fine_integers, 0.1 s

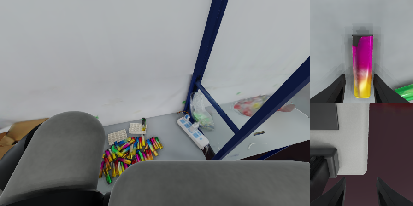R 67 -198 -167, -1 0 -100, 1 -100 0, 38. L 378 457 16, 6 -3 -100, -50 -87 -1, 34. Base. Camera 64 62 717, 70 1 -72, 0 -100 0
6662,-19835,-16746,31384,80,-138,3827,37771,45734,1572,30238,-8084,992,3378,0,0,0

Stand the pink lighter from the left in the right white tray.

6662,-19836,-16746,31384,84,-161,3789,37519,45905,1821,30350,-8233,229,3482,-19,-27,0
